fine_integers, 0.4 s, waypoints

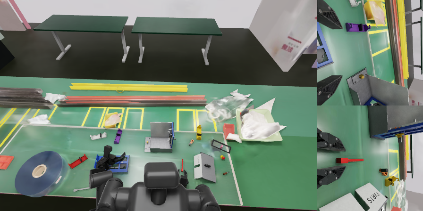R 279 -192 16, 87 -9 -49, -11 -99 0, 39. L 367 324 189, 77 -23 -60, -27 -96 3, 108. Camera -105 0 1324, 64 2 -77, 4 -100 1
27900,-19173,1588,26611,-1453,15570,3931,36672,32359,18947,26634,-3465,13271,10800

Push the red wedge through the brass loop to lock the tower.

27869,-19159,1531,26616,-1427,15543,0,36683,32358,18611,26753,-4321,12948,6868
